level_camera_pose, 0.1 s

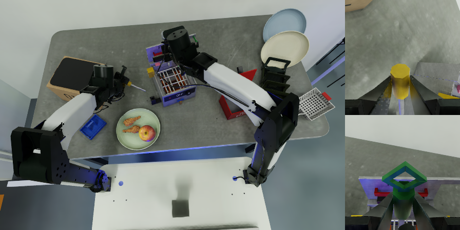R -17 545 511, -31 50 81, 94 0 35, 22. L -220 685 441, 14 73 67, 51 -63 58, 20. Camera 801, -1 92 38, 100 2 0
R496636378469550581594500535022 L445671360514573567551437558020

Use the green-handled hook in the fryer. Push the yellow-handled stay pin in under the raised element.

R496636378469550581594500535000 L445669361514569571521428566000
